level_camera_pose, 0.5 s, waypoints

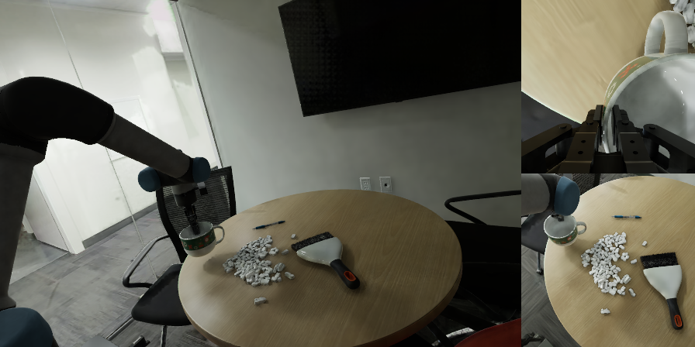R -346 420 962, 0 100 0, 29 0 -96, 9. Camera 529, -6 27 96, 97 23 0
R414605491500600500529500404009

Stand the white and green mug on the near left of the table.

R410614482500600500529500404003
